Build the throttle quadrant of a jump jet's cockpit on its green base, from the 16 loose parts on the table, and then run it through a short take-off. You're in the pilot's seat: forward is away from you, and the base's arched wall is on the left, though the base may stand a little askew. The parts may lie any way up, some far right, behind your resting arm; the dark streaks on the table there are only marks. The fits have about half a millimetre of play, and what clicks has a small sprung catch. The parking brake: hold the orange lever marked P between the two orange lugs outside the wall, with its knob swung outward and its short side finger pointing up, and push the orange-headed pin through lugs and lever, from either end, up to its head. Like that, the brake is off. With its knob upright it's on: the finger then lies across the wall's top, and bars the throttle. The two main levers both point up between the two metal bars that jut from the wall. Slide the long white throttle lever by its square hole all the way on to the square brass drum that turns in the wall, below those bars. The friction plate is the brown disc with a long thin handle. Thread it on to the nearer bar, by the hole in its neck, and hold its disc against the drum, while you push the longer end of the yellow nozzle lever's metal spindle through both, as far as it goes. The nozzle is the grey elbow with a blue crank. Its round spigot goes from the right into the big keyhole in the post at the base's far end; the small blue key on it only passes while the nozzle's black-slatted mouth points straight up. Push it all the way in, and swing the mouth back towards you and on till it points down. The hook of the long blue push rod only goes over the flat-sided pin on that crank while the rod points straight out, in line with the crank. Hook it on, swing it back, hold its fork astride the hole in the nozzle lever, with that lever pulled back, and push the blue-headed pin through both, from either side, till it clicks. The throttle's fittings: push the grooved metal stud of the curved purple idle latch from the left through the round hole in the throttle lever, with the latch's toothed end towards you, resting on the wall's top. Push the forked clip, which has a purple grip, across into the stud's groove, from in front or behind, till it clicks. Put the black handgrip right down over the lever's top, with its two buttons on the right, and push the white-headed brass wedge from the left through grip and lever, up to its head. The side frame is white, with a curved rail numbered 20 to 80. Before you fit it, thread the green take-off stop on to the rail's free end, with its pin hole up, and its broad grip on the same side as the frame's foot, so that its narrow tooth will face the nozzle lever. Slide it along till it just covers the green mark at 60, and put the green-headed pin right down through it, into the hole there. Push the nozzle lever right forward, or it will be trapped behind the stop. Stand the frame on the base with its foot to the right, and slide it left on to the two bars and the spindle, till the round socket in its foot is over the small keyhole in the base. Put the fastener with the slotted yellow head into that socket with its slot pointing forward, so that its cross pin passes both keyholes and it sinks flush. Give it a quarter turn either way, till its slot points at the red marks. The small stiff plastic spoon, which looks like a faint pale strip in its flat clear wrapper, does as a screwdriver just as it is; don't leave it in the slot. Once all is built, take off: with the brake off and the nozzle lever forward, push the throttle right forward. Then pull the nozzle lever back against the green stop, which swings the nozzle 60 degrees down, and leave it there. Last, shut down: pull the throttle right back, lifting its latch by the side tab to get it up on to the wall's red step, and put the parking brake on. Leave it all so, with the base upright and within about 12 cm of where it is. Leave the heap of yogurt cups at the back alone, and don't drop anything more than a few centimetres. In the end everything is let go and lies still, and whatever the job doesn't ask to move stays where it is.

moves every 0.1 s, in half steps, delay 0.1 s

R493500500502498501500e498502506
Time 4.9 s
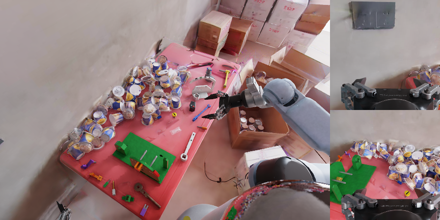C553 R539669379420558518523501597104e652642292 L398673276431532565569501572104e473679145

R471498497506488502500e496506527
R439496489510476502500e490510554
R413494481515466506500e482514578
R394492470521456505500e474514597
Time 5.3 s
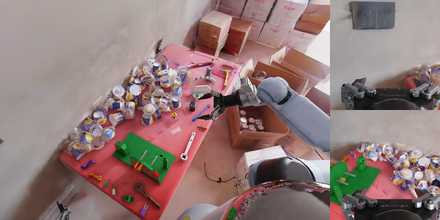C553 R528668377417555510507494600104e649643302 L398673276431532565569501572104e473679145

R382494460527446504500e464506616
R377492446532438503500e452494629
R385500437537432499500e441480634
R399506432543428494500e430462636
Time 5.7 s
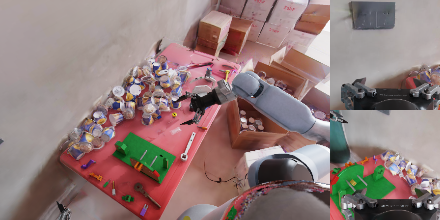C553 R503667366418555485464471589104e640641326 L398673276431532565569501572104e473679145

R418516439547426489500e422442631
R442526450553426483500e418422618
R471534472558428477500e418402601
R498534499558432472500e420386581
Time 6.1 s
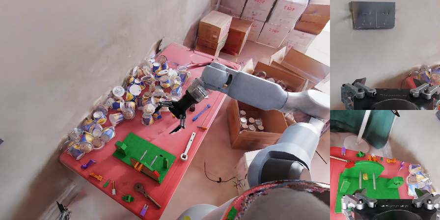C553 R490672354439573469422452540104e625626349 L398673276431532565569501572104e473679145

R522530535559438468500e424374557
R543524564559444463500e431370537
R560502593559452461500e442368513
R568480608556460461500e451374497
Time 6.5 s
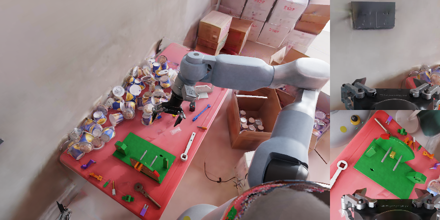C553 R498677365472595487406470484104e611601358 L398673276431532565569501572104e473679145

R571466612551468462500e460388484
R570454607544476465500e470404477
R561448591537484472500e479422474
R547454569526490479500e487442476
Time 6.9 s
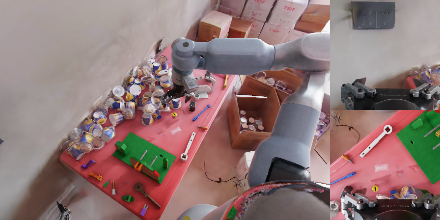C553 R512669386497599516408503461104e603582356 L398673276431532565569501572104e473679145

R529470539516494487500e491466484
R510488517506498495500e496488495
R502498504
hold
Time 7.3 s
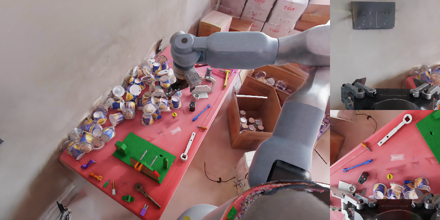C553 R516666391502597523409511459104e602576353 L398673276431532565569501572104e473678145

hold
hold
R496512492490510510500 L485490490500500500460
R489524485484520520500 L468482480500500500460
R485530483474534533500e548546497 L465480490498498499460e459462489
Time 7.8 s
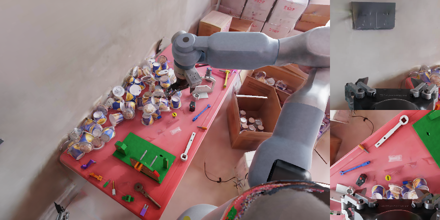C553 R515668390496598517406503465104e606581354 L395672275432532566569501572075e471678146

R483530479467540540500e565568494 L476486510498496499460e448468505
R489522488472534534500 L497496537496490495466
R489518488478526528500 L514512554492484487478
R491510492485520521500 L532518573493484485492e455554625
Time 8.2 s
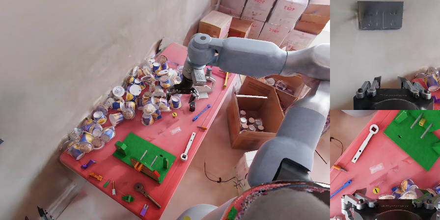C553 R512673387474597501404474491104e616592353 L393672280428539558563501578031e464679155

R491508492487516515500e522504486 L536524578494482484500e448530624
R488508489484520520500e523472474 L548550589491482482500
R494516491480526525500 L557566600491480482500
R493526485473534532500 L564588600491482482500e507532644
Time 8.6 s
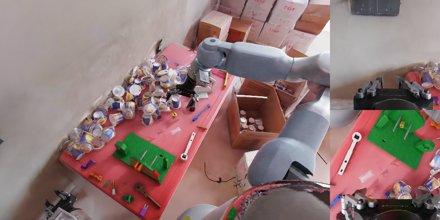C553 R509675384458591493409459509104e622594349 L402681296426551544550498587030e460689183

R493530483469538534500 L564596593491482484500e501510618
R497532483476530525500 L556602580489486488500
R497528483483520517500 L555604575491490489500
R498514489493510510500 L543596554494490491500
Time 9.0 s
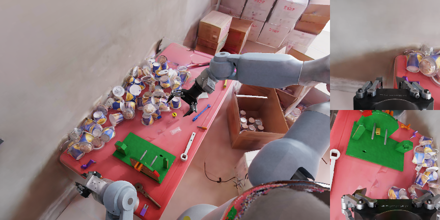C553 R507680382439578490424446536104e626589344 L413700314427560533540498592030e464694205

R503506495 L538586541496494492500
L525564527496496495500e498496520
L521548519e490492515
L506520509
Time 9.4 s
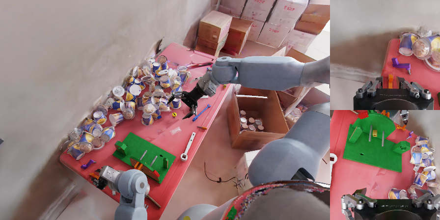C553 R507681381438578490425445537104e626588343 L419713321428563529536498593030e469695212

L502508504
hold
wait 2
L496504502
L492508504
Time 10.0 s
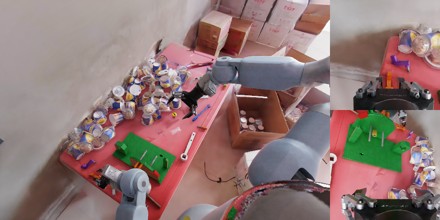C553 R507681381438578490425445537104e626588343 L419715321428563529537499593030e468695212

L492508502
L490508500
L489508502498502499500e478488497
L489508502e475488497
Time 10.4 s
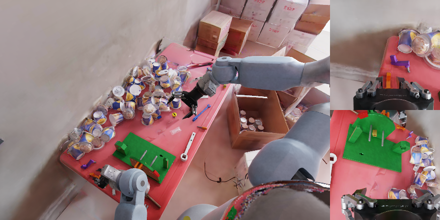C553 R507681381438578490425445537104e626588343 L418717322429564529537499593030e467694212

L486504503
L491510503
L492508502
L492508502
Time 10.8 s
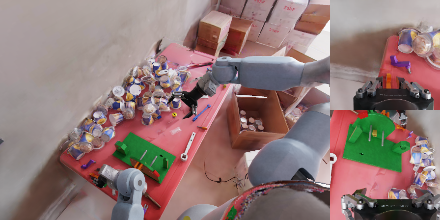C553 R507681381438578490425445537104e626588343 L416718323429564529537499593030e464693212

L491508503500502500500
L492508502e483490496
L494504498499500502470e485492497
L496500499499500502470
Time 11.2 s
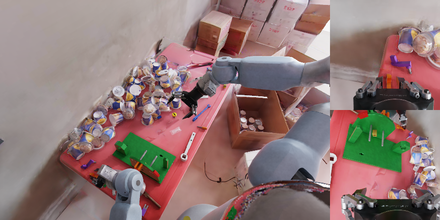C553 R507681381438578490425445537104e626588343 L414719323429564530538499592019e463692212

L498500499500500500481
L498500499500500500492
L498500499500500500492
L498500499500500500492
L498494499
L501488498
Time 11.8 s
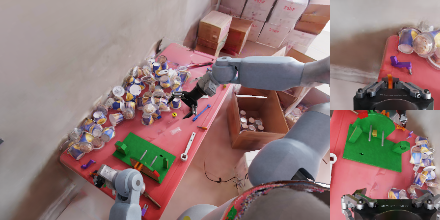C553 R507681381438578490425445537104e626588343 L414719323429564530538499592009e462692212

L500486500
L500486500
L500484500
L500486500
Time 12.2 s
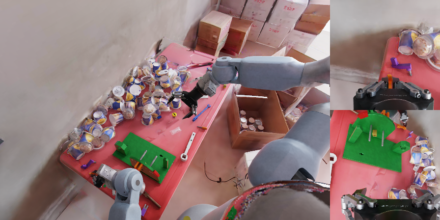C553 R507681381438578490425445537104e626588343 L414716323429564530538499592009e461691212

L499490502e488492504
Le489492502
hold
hold
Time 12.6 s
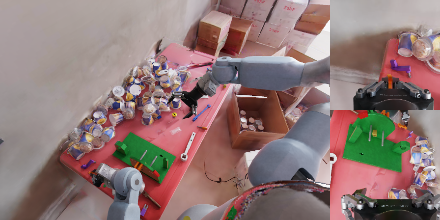C553 R507681381438578490425445537104e626588343 L414715323429564530538499592009e460690210

hold
L500486490504512505492
L498472482510526510492
L506456470516544516492
L520444468517558521492
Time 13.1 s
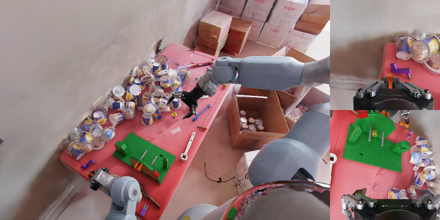C553 R507681381438578490425445537104e626588343 L414710320432556547555496584009e455686196

L532442471514562522492
L539446476510562521492
L543446481504562519492
L543446484500560517492
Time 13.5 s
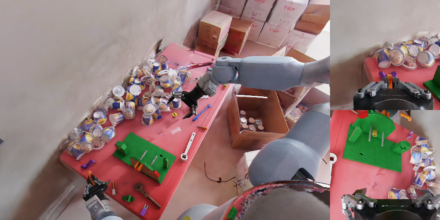C553 R507681381438578490425445537104e626588343 L422699315455543578587501550009e446671168

L547444489493560517492
L552446492489560516492
L560442498483560515492
L567446498476560513492
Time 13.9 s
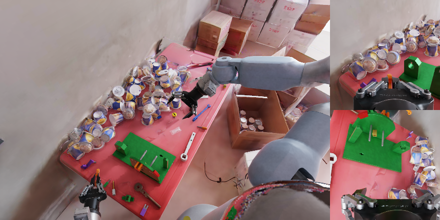C553 R507681381438578490425445537104e626588343 L435689313489547588599512505009e438654159

L571446506474554509492
L572454511469548506492
L572462519473538501492e443428579
L564470520477528501492e445386576
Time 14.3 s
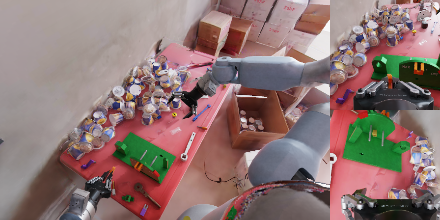C553 R507681381438578490425445537104e626588343 L451680315519563575594511467009e429640170

L568488518476524500492
L577496522472522498492
L564504523478516500492e479396590
L546510522486510503492
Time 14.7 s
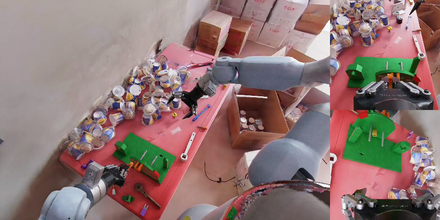C553 R507681381438578490425445537104e626588343 L467678319531574560587502452009e422621186

L526522511493504500492
L509528504
L497522501e502476508
L500510500e502472508
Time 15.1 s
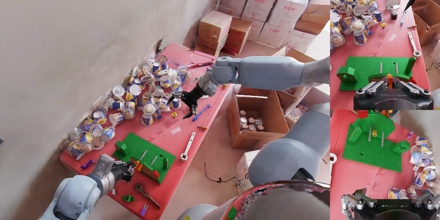C553 R507681381438578490425445537104e626588343 L471682320533576557587500450009e421615193

L494500501
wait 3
L500506500
L500510500
L501512498497500501492e503468514
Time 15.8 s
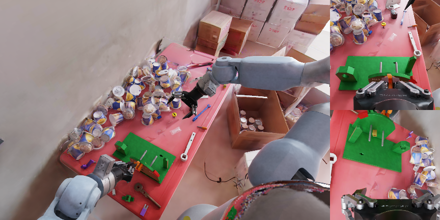C553 R507681381438578490425445537104e626588343 L471683321532576557587501450009e421611194

L501512498e503456517
L496508499
L496504499
hold
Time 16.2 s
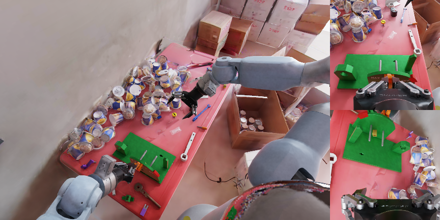C553 R507681381438578490425445537104e626588343 L471685320532577556587500450009e421607195

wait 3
L502506501
L503512499
L501512498e504470512
L499512497e506458516
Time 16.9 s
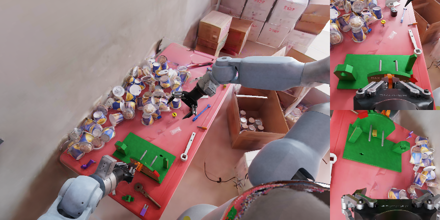C553 R507681381438578490425445537104e626588343 L471686321532576556587500450009e422606196

L495514497
L497512498
L500512500
L500514500e506474516
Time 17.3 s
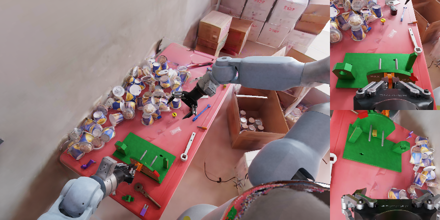C553 R507681381438578490425445537104e626588343 L471688321532577556587500450009e422601198

L498512499e507466517
L495506497
hold
hold
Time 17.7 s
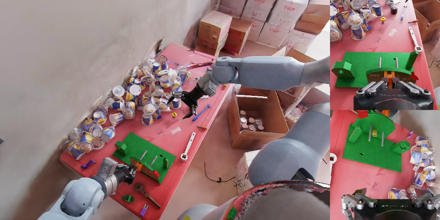C553 R507681381438578490425445537104e626588343 L471689320532577556587500450009e423598199

hold
R516514501496508499460
R534528504492516497460
R557548505485534494460
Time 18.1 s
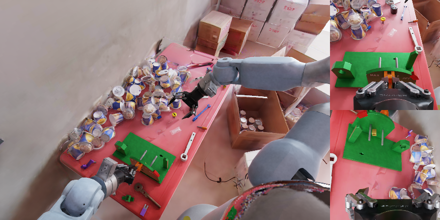C553 R510683382438578492427446543076e627585341 L471689320532577556587500450009e423598199

R570560505479548492460
R579568501474556489470
R576564499471560489482
R573562500471560489494
